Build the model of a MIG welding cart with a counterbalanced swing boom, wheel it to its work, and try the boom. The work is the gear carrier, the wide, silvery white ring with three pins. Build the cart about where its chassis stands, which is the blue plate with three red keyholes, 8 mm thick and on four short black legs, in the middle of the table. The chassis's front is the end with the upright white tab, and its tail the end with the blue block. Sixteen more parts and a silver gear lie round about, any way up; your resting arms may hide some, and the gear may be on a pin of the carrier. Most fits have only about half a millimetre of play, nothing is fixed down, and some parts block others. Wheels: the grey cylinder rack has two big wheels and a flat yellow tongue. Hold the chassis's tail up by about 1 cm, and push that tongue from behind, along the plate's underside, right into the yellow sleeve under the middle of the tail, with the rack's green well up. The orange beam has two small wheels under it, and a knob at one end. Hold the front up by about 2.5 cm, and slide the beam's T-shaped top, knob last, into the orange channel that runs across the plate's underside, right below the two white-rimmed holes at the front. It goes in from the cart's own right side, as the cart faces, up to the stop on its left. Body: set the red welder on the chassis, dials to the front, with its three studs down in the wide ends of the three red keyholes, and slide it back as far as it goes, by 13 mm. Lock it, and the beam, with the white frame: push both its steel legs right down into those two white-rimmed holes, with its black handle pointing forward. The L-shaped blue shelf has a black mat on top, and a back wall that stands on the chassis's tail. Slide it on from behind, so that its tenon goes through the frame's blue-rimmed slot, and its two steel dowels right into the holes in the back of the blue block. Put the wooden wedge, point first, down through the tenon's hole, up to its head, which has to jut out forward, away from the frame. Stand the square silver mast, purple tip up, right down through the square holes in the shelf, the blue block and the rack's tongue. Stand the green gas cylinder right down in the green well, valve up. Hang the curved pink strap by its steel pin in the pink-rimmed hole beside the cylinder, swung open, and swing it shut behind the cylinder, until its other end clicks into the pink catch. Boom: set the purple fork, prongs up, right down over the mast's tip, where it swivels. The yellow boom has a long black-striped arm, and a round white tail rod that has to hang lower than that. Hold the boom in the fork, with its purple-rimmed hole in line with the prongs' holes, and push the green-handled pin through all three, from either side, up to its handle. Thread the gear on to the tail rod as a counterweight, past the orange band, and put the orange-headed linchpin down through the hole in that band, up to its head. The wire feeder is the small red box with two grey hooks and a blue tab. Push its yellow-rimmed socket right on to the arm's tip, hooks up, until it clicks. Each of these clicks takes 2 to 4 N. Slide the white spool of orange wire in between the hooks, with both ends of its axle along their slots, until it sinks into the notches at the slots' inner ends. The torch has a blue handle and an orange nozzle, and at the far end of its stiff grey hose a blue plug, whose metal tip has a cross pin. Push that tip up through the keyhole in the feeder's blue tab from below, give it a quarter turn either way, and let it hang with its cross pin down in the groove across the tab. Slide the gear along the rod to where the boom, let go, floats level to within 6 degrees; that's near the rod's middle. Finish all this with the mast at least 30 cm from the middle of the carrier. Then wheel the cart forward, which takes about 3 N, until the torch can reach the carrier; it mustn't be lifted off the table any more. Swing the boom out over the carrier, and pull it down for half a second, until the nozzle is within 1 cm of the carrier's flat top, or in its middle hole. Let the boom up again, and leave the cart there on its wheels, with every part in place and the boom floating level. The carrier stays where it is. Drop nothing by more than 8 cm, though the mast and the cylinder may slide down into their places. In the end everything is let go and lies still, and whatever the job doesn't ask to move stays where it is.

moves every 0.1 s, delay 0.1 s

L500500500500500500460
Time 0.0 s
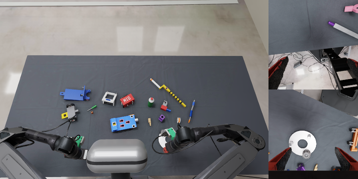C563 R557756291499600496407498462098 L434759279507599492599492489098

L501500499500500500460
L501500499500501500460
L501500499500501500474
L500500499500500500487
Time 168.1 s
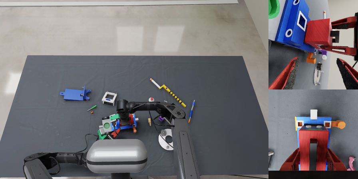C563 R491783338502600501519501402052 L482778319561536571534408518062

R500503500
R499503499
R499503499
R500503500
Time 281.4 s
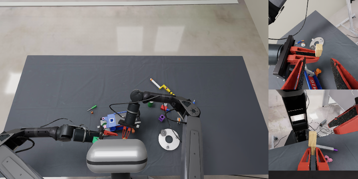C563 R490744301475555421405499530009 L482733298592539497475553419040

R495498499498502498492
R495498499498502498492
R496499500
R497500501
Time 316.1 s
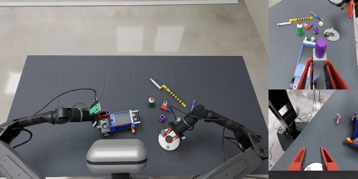C563 R545748301440568457446506584032 L471732329582554519530489405016

L503501506504503498490
L503501505503502499490
L502501505502502499490
L502501504503503499490
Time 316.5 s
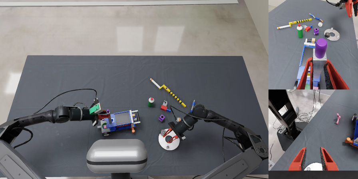C563 R545748301440568457446506584032 L471733330583553518526493404016

L502501504
L502501504502501499490
L503501504502502499490
L502502504502502499490
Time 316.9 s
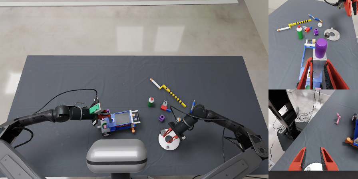C563 R545748301440568457446506584032 L471733331584552517523496403016

L502502504502502499490
L502502504502502499490
L503502504502502499490
L503502504502502499490
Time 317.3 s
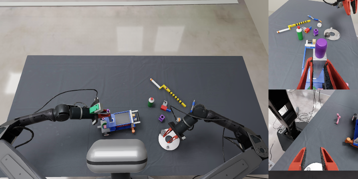C563 R545748301440568457446506584032 L471733332585551516520498402016

L503502504502502500490
L502501503
L502500502
L501500502
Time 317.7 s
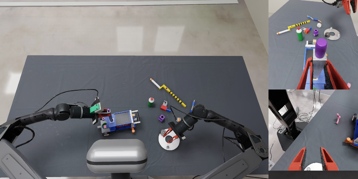C563 R545748301440568457446506584032 L472734332585550516518499402016

L501501502
L501501502
hold
hold
